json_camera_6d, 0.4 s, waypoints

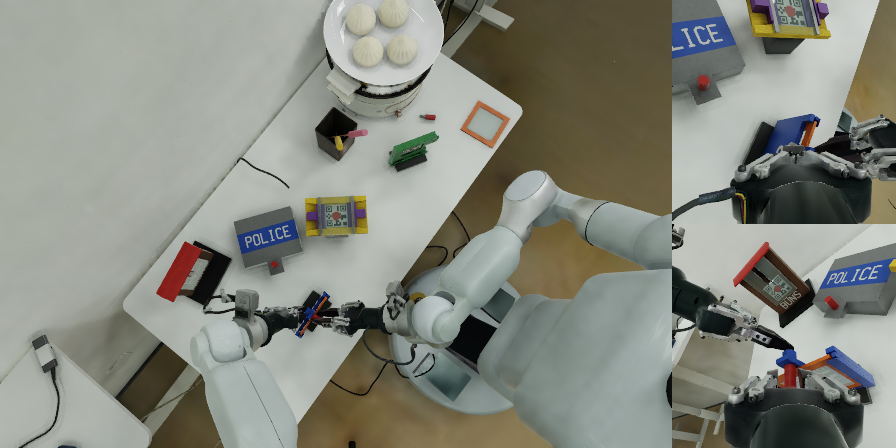R -45 232 1003, -87 9 48, 40 -45 80, 27. L -80 210 1006, 46 -6 89, 89 9 -45, 0. Camera 1176, 0 -17 -99
{"right": {"position": [-0.045, 0.232, 1.003], "rotation": [-0.288, -0.889, -0.355, 0.396, -0.448, 0.801], "gripper": 0.027}, "left": {"position": [-0.080, 0.210, 1.006], "rotation": [0.053, -0.995, -0.089, 0.886, 0.088, -0.454], "gripper": 0.000}}

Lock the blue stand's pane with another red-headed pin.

{"right": {"position": [-0.028, 0.229, 0.997], "rotation": [-0.288, -0.890, -0.355, 0.402, -0.449, 0.798], "gripper": 0.028}, "left": {"position": [-0.091, 0.205, 1.003], "rotation": [0.055, -0.995, -0.088, 0.887, 0.089, -0.453], "gripper": 0.000}}
